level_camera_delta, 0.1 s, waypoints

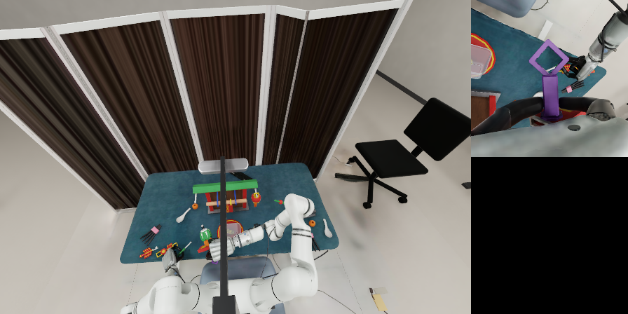R -146 937 276, -50 84 19, -75 -32 -57, 15, tips 3 106 104, -9 120 135, -14 82 80, -29 82 69, -48 84 66. L -367 1191 348, 54 57 62, -76 1 65, 11, tips -6 101 104, 13 111 134, 14 82 76, 29 81 63, 47 85 58. Camera 1255, -3 73 69, 100 4 0

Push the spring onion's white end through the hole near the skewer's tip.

R500501501500500501485t500499502i500498499 L521463507508522486489t500500500m500500500
